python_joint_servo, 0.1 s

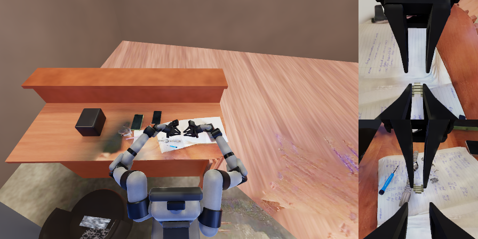R joints -24 42 -19 -101 22 13 -76, 499 -69 84, -3 89 -45, 100 4 0, 25. L joints -32 33 -30 -107 18 31 -62, 497 -28 91, 3 -84 -54, -100 -4 1, 12. Camera -121 0 1042, 62 -2 -79, -2 -100 2
right.servo_j([-0.425, 0.727, -0.324, -1.764, 0.379, 0.230, -1.329])
right.gripper.move(0.025)
left.servo_j([-0.556, 0.576, -0.531, -1.866, 0.310, 0.539, -1.075])
left.gripper.move(0.012)

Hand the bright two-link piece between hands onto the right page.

right.servo_j([-0.427, 0.725, -0.326, -1.770, 0.373, 0.234, -1.327])
right.gripper.move(0.024)
left.servo_j([-0.557, 0.575, -0.538, -1.870, 0.299, 0.542, -1.059])
left.gripper.move(0.007)
